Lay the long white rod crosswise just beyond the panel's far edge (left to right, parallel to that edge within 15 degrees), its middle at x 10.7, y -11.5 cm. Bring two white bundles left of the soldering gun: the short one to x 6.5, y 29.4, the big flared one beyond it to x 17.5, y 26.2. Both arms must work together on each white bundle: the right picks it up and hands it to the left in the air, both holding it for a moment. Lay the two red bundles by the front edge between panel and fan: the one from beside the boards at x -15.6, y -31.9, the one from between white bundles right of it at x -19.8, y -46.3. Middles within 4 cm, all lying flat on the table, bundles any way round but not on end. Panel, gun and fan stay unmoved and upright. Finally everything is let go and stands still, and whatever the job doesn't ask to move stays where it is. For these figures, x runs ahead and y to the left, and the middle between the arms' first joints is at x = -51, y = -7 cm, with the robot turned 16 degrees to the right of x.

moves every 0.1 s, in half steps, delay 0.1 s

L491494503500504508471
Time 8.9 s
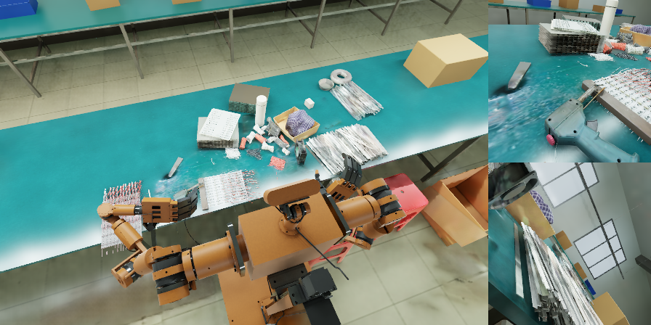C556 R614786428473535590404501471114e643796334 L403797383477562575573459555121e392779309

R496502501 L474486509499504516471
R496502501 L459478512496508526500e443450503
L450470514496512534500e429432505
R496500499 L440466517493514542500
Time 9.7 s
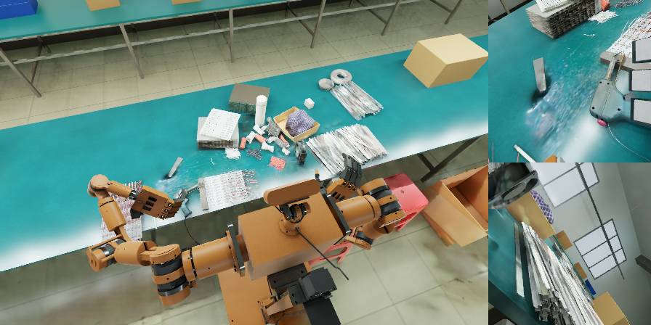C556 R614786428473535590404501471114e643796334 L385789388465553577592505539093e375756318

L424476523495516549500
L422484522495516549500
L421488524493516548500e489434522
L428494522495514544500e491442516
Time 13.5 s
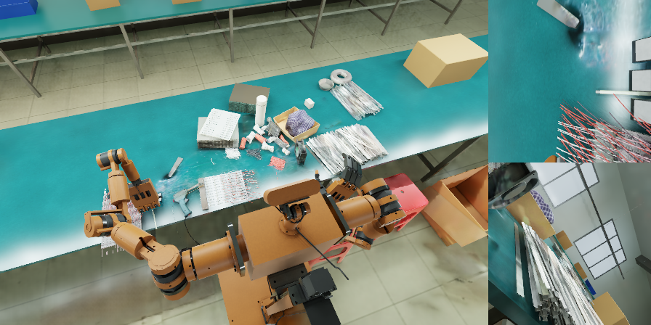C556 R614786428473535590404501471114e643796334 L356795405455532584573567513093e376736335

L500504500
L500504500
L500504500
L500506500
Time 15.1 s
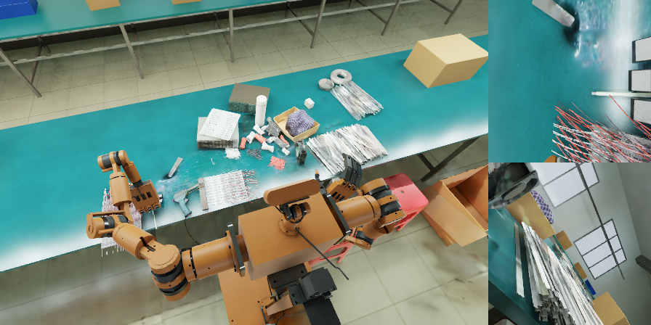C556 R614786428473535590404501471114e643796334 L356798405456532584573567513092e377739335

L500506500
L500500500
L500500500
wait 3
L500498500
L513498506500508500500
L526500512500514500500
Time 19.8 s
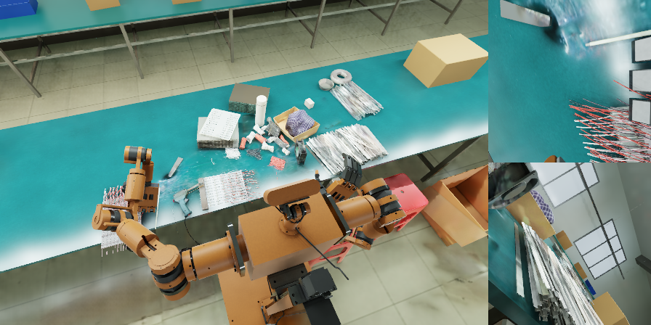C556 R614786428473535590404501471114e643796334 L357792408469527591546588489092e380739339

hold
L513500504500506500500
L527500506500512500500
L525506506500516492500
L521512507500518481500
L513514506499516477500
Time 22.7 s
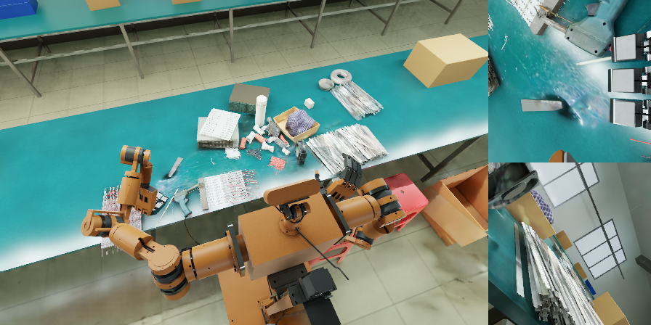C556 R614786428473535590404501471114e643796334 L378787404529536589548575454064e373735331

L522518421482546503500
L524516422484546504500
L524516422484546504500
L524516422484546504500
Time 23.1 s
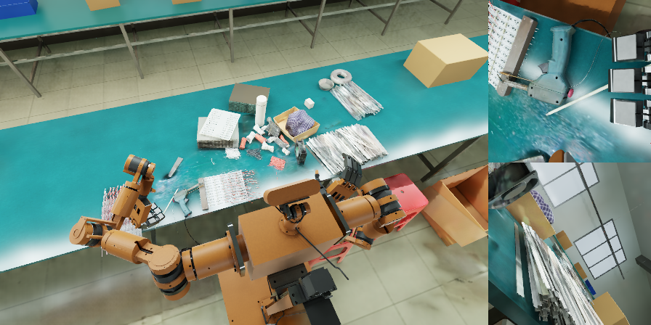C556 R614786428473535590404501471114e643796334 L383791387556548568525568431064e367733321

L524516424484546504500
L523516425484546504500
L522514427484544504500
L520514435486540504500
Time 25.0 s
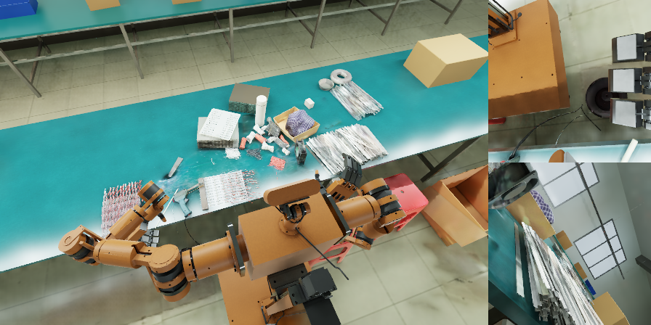C556 R614786428473535590404501471114e643796334 L392808357579560512475550417064e361732306

L493500537500498500500
L496500541500504500500
L497498545502506501500
L499500544502508501500
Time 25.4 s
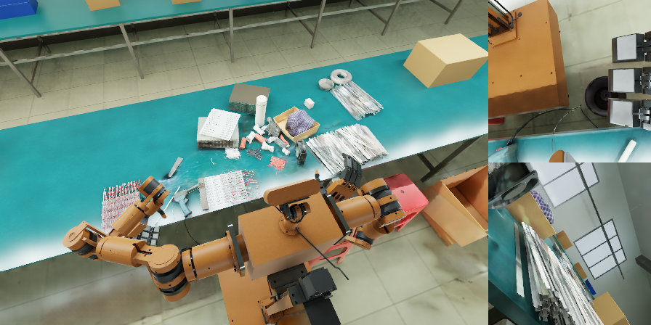C556 R614786428473535590404501471114e643796334 L391809362579560508473547416064e363733311

L497500543504506499500
L500500500500500500500
L500500500500500500500
L505494545515500498500
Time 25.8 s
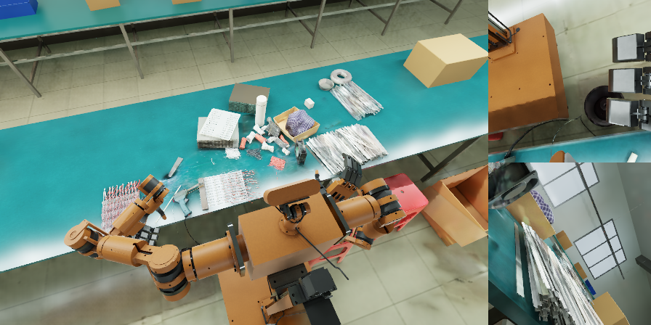C556 R614786428473535590404501471114e643796334 L391809362580560501469543415064e363734312

L504492499
L507484538515500498500
L503496511
L501500504
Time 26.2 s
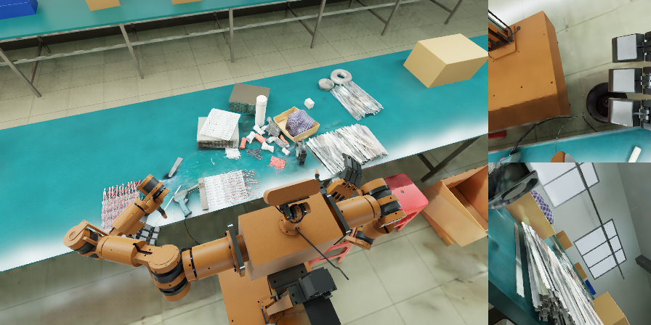C556 R614786428473535590404501471114e643796334 L392809362581559501469544416065e363733311

L498498506
L501492498
L503486490
L501484496504498501500
L499482504503496503500
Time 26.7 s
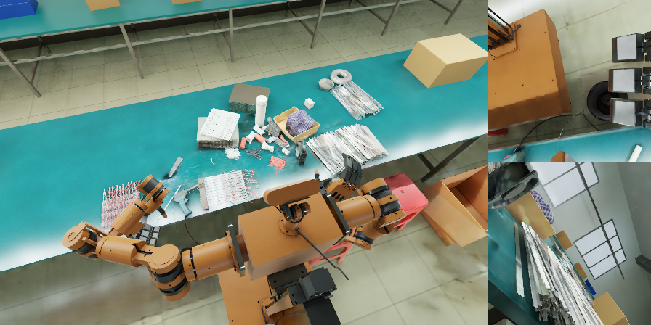C556 R614786428473535590404501471114e643796334 L392807363581559503469546417064e363733311

L495490517501496503500
L492500531502496501500
L496502520
L501502504
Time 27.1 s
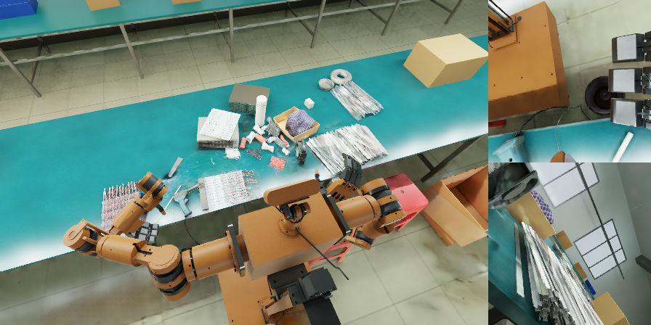C556 R614786428473535590404501471114e643796334 L391805366580560507472547417064e363732313

hold
Le501510498
Le501510496
hold
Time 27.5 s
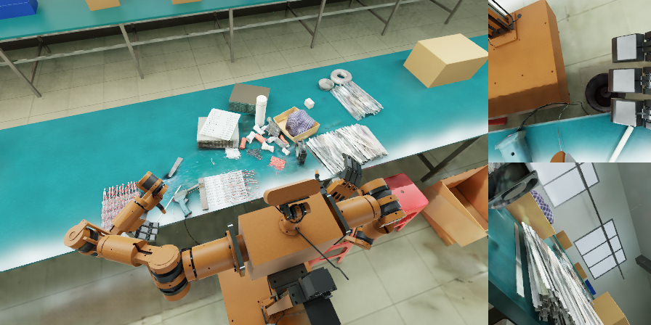C556 R614786428473535590404501471114e643796334 L391805367580560508472548417064e364733313

L500504500
L500504500
L500502500
L500504500
L500504500
L500504500
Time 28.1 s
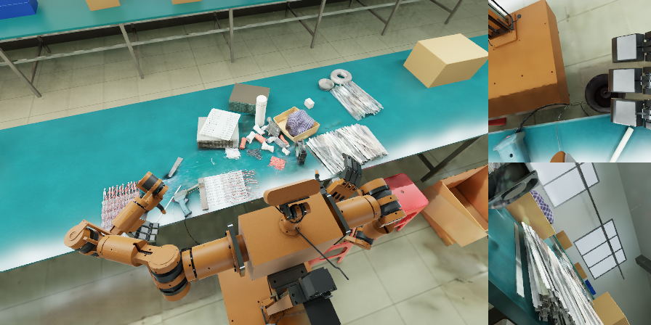C556 R614786428473535590404501471114e643796334 L391805367580560508472548417064e364734313

L500504500
L500504500
L499504502
L499504502
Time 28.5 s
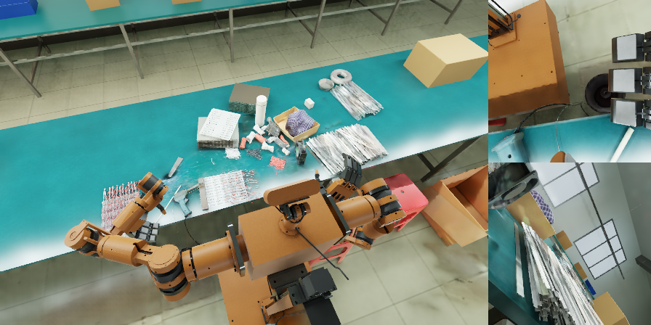C556 R614786428473535590404501471114e643796334 L391806367580560507472548417064e364734313

L500504500
L500506500
L500504500
L500502500
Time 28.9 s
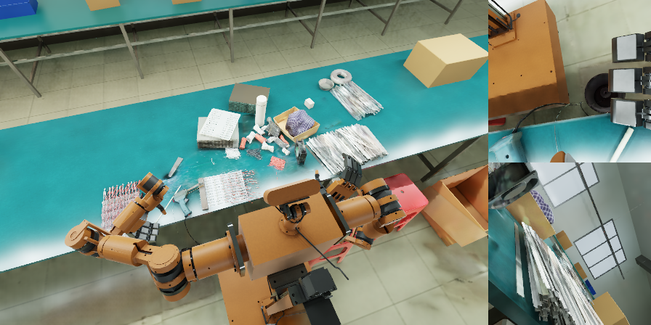C556 R614786428473535590404501471114e643796334 L391807367580560507472548417064e364734313

L500504500
L500506500
L502506501
L500500500
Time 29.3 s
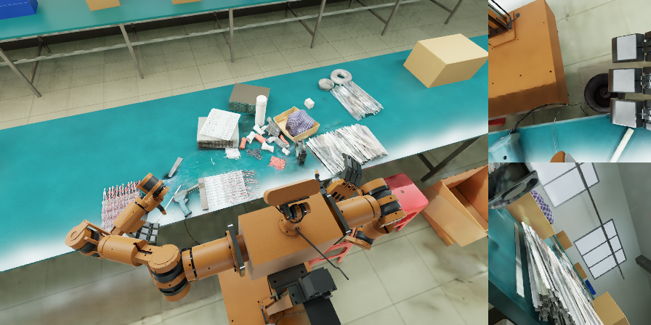C556 R614786428473535590404501471114e643796334 L390808367579560507472548417064e364735313

L500500500
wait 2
L500498500
L500496500
L500496500
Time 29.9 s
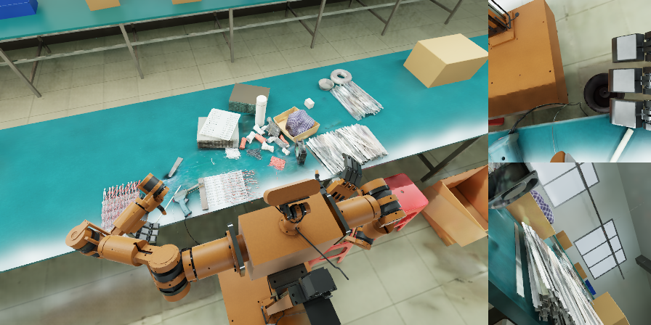C556 R614786428473535590404501471114e643796334 L390808367579560508471548417064e364735313

L501498503
L501500504
L501498504
L501498504
L501500504
L501500504498502499500
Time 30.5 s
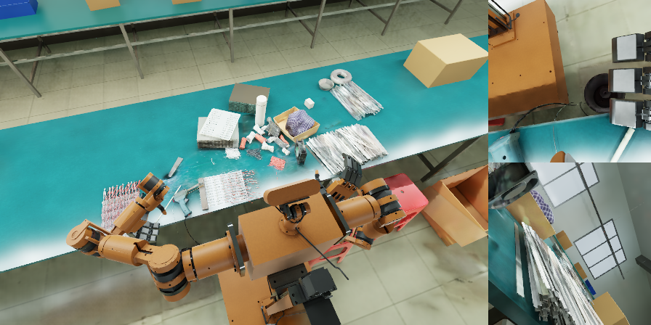C556 R614786428473535590404501471114e643796334 L391808367579560507472547417064e364735313

L501500504
L500500506
L501500504
L501500504
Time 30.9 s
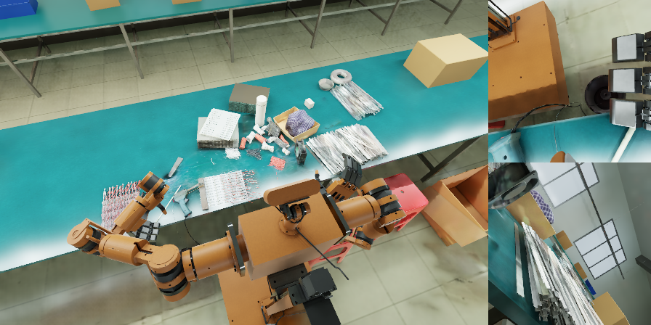C556 R614786428473535590404501471114e643796334 L391808368580560505471546416064e365735314

L500498506
L500498506
L501500504502502501500
L501500504
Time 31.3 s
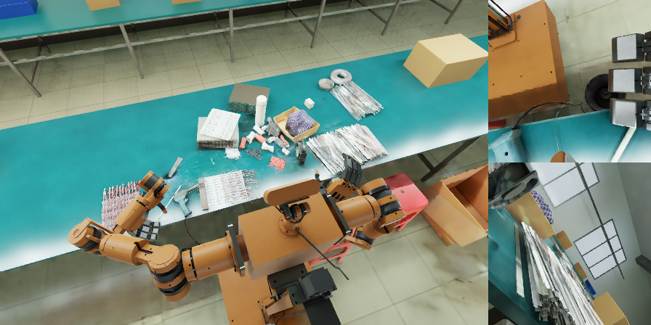C556 R614786428473535590404501471114e643796334 L391808369580560506471547417064e365735315

L501500504
L499500504
L499500504
L501500504e504512501
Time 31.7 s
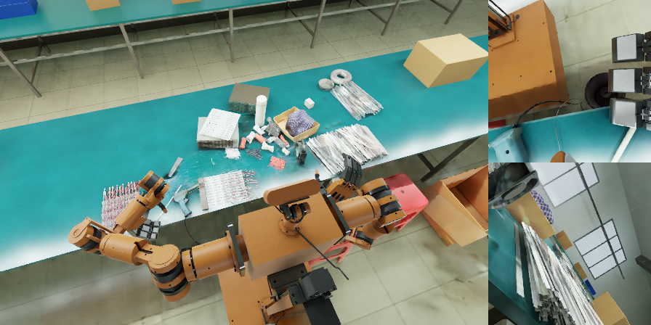C556 R614786428473535590404501471114e643796334 L391808370580560505470547417064e365736315

L501498504e504512501
L499500504
L501500504500502500500
L501500504
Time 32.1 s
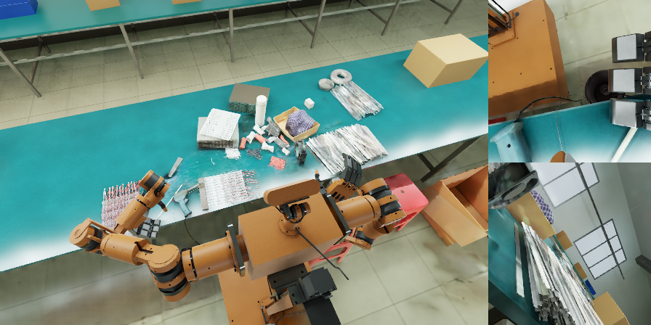C556 R614786428473535590404501471114e643796334 L391808371580560506470548418064e366737316

L500500506
L501500504
L501498504
L500498506
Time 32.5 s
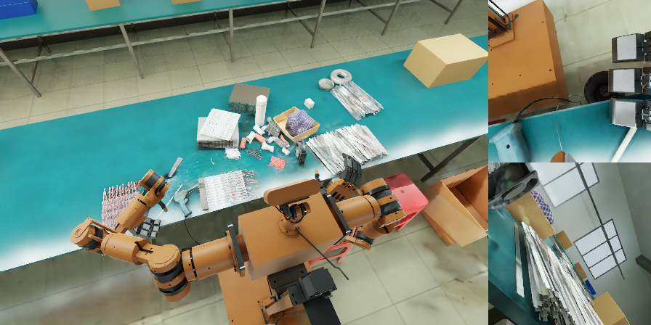C556 R614786428473535590404501471114e643796334 L391808372580560505469547417064e366737316

L500500506
L501500504500502500500
L501500504
L499500504
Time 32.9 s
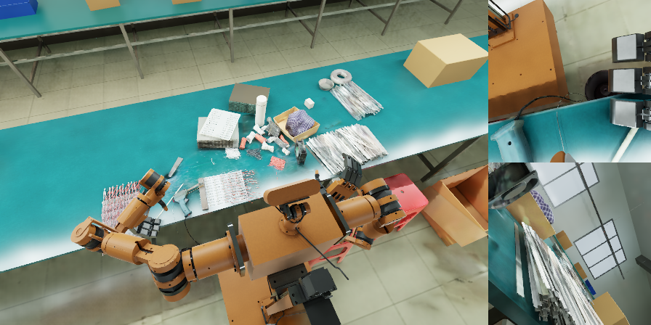C556 R614786428473535590404501471114e643796334 L391808373580560504469547418064e366737317

L499500504
L500500506
L500500506
L501498504
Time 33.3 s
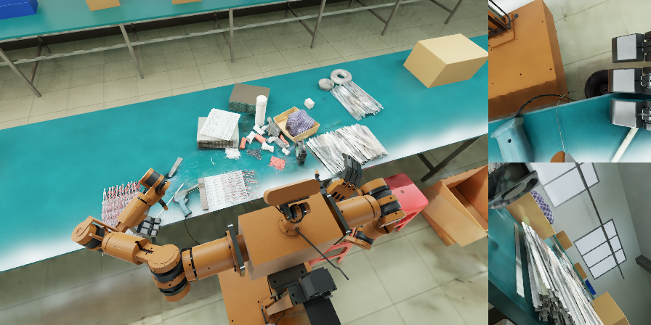C556 R614786428473535590404501471114e643796334 L391808374580560504469547418064e367737318

L501498504500502500500e504512501
Le504514499
L499502502
L499500504
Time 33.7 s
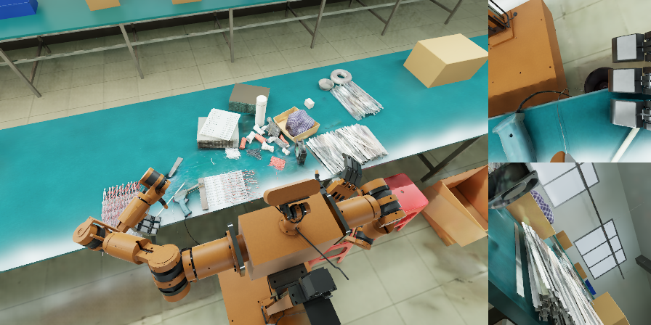C556 R614786428473535590404501471114e643796334 L391808375580560504468548418064e367739318

L501500504
L501500504
L501500504
L501500504
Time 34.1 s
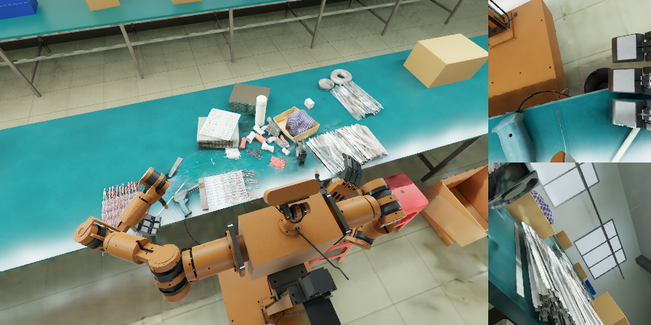C556 R614786428473535590404501471114e643796334 L391808376580560503468547418064e368739319

L500500506500502500500
L500500506
L501498504
L501498504
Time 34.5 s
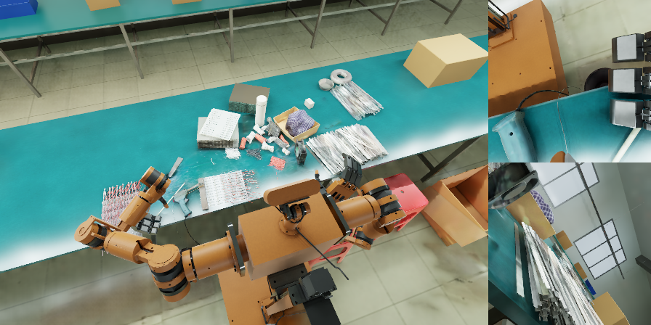C556 R614786428473535590404501471114e643796334 L391808377580560502467547418064e368739319

L501500504
L499502502
L500504500
L500504500
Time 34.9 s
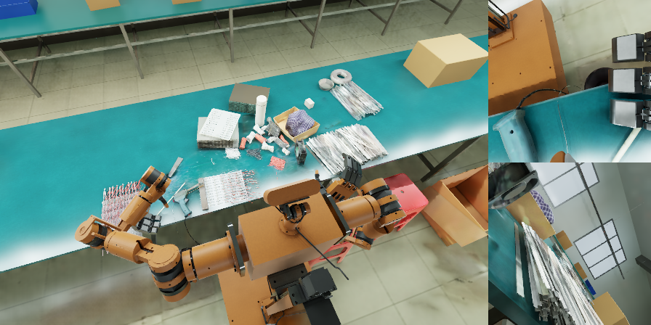C556 R614786428473535590404501471114e643796334 L391808377580560502467547418064e368739320

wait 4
L499496502
L499494502
L497496516498506499500
L493498529498510499500
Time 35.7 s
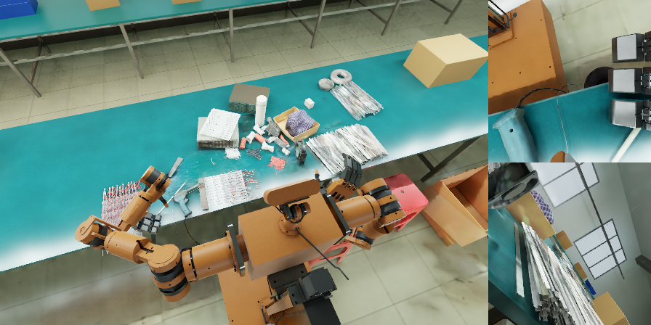C556 R614786428473535590404501471114e643796334 L391808378580560501466547418064e369739320

L496498539502512501500
L502500540502514501500
L505500533500512500500e514518515
L504500526500510500500e514520510
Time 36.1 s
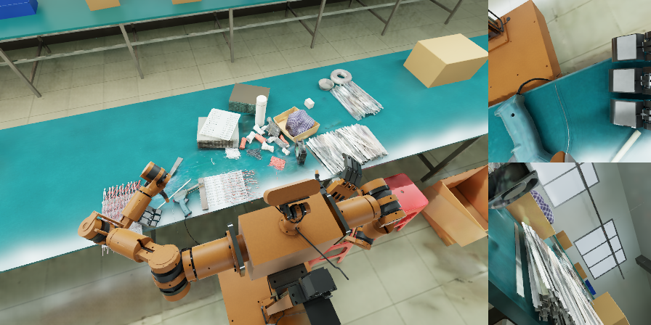C556 R614786428473535590404501471114e643796334 L391808386580560494459547422064e370739324

L502502515
L499506502
hold
hold
